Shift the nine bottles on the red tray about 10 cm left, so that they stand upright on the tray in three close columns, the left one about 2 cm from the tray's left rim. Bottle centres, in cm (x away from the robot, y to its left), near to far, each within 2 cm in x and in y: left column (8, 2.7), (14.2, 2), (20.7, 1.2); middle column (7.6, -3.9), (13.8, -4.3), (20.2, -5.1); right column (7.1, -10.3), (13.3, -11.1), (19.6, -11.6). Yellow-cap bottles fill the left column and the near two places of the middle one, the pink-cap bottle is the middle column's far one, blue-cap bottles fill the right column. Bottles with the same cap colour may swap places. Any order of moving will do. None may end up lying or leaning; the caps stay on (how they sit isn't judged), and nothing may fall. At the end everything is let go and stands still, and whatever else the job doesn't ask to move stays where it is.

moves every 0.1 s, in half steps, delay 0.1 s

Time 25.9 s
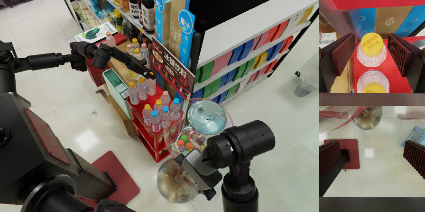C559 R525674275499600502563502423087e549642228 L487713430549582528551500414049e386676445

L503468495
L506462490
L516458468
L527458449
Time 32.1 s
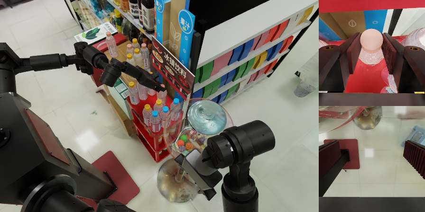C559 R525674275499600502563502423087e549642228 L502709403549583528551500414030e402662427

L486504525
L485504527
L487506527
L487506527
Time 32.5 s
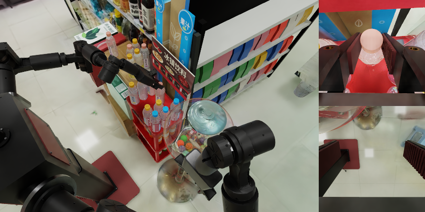C559 R525674275499600502563502423087e549642228 L500710408549583528551500414030e399664431

L486508525
L484508525
L484508525
L489512522
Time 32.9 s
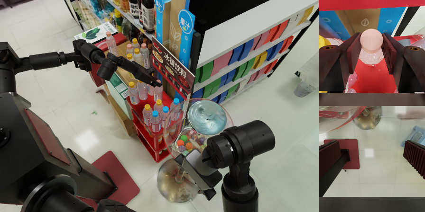C559 R525674275499600502563502423087e549642228 L497712413549583528551500414030e396665435

L492516517
L494516510
L497514505
L499508502500502500521
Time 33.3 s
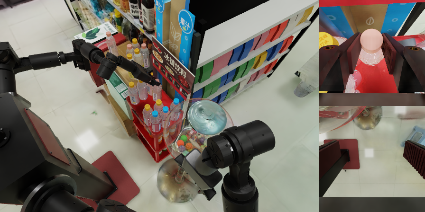C559 R525674275499600502563502423087e549642228 L495714416549583529551500414030e394667438

L500504500500502500521
L500498500500500500517
L498496501
L498486501
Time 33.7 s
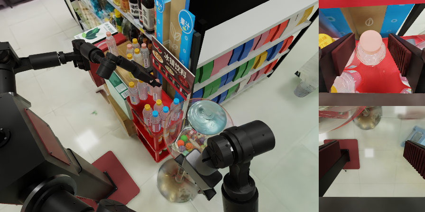C559 R525674275499600502563502423087e549642228 L496714416549582528550500413049e394667438

L500478500
L501468496
L501464489
L502464468
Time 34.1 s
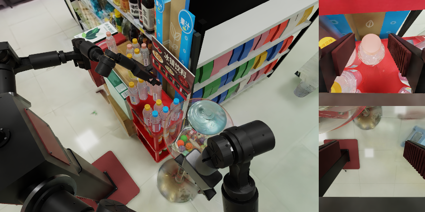C559 R525674275499600502563502423087e549642228 L495709416549582528550500414049e395665437

L501464452
L502460433
L502456427e534478443
L503454422e533474439
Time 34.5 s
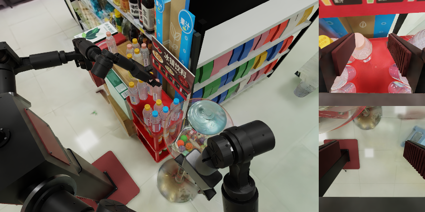C559 R525674275499600502563502423087e549642228 L496701406549582529550500414049e400660431

L503454420
L502458427
L503462435
L501472452
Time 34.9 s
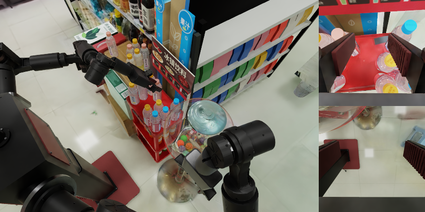C559 R525674275499600502563502423087e549642228 L496692392549582529550500414049e406654420

L500478465
L500490484
L498498494
hold
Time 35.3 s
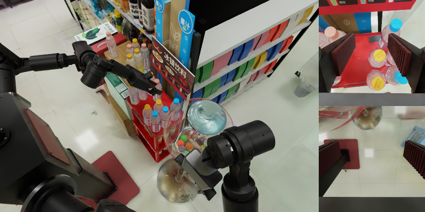C559 R525674275499600502563502423087e549642228 L496689386549582528550500413049e407651415

hold
L501512496
L501522489
L501526487
L501528487
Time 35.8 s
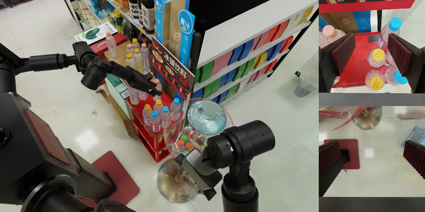C559 R525674275499600502563502423087e549642228 L497691385549582528550500414049e408651414

L501524489
L501524489
L502528491e499498504
L499530490e499498504
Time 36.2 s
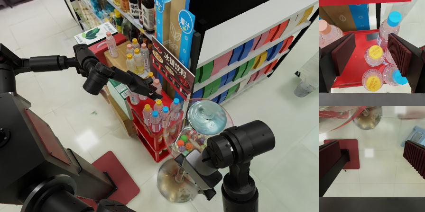C559 R525674275499600502563502423087e549642228 L497696382549582528550500414049e407654413

L499528490
L500522494
L501526496
L501528498
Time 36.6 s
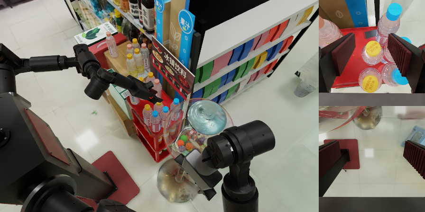C559 R525674275499600502563502423087e549642228 L497701381549582529550500414049e407655414

L501532498
L501532498e497502505
L499526496e500496506
L502524499
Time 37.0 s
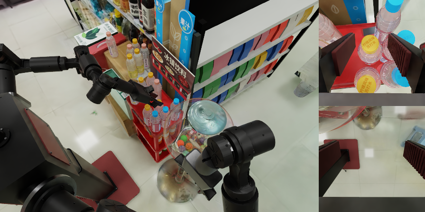C559 R525674275499600502563502423087e549642228 L497707379549582528550500413049e407657414

L504526505
L503528503
L503526503
L503524503
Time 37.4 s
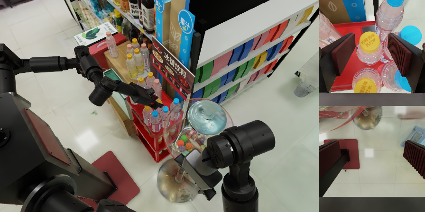C559 R525674275499600502563502423087e549642228 L498711380550582528550500413049e406659415

L501514502502500499473
L498506501500500500473
L500502500500500500482e501492504
L500500500500500500493e501490502
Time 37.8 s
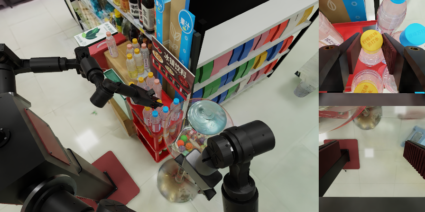C559 R525674275499600502563502423087e549642228 L499713380550582529550500413030e406660415

L500500500500500500493
L499502498500500500493
L500494500
L500484500
L493480512
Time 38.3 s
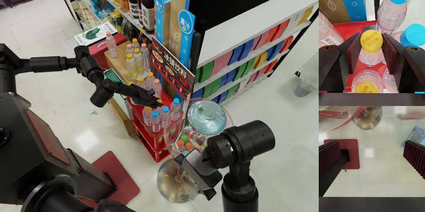C559 R525674275499600502563502423087e549642228 L498713380549582529550500413030e406659416

L485480521
L485478527
L485480527
L490488517
